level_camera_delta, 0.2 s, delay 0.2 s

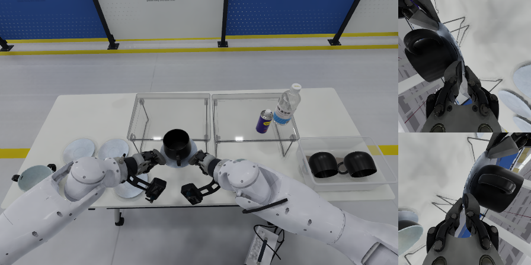R -28 616 323, -57 59 58, -50 -80 33, 5. L -141 616 324, 61 59 53, -52 80 -29, 6. Camera 780, -2 82 57, 100 2 0

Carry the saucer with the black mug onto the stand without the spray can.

R496481551501499501495 L500480551501500499494
